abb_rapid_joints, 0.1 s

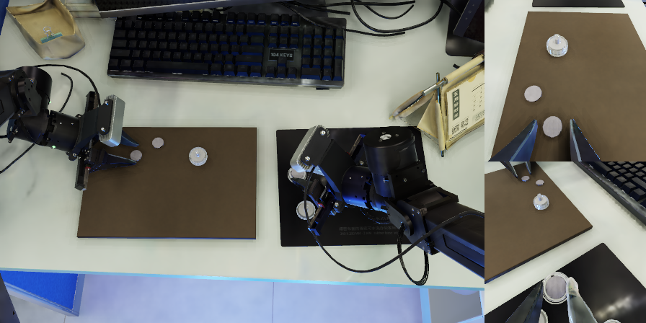R joints 23 96 42 12 -29 -26, 333 -73 67, 38 71 -60, 87 -49 -2, 24. L joints 7 126 84 -55 51 100, 384 218 31, 0 -79 -61, -100 -2 2, 32. Camera 23 -9 861, 38 4 -92, 3 -100 -3
T_ROB_R: MoveAbsJ [22.7,95.8,41.9,11.9,-29.3,-25.6], vmax, fine, tool0;
T_ROB_R: g_MoveTo 23.6;
T_ROB_L: MoveAbsJ [7.1,126.4,83.6,-55.1,51.3,99.7], vmax, fine, tool0;
T_ROB_L: g_MoveTo 32.0;

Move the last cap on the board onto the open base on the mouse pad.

T_ROB_R: MoveAbsJ [19.5,93.2,38.6,13.8,-26.3,-23.3], vmax, fine, tool0;
T_ROB_R: g_MoveTo 13.2;
T_ROB_L: MoveAbsJ [7.2,127.8,83.4,-54.0,51.3,100.4], vmax, fine, tool0;
T_ROB_L: g_MoveTo 32.4;
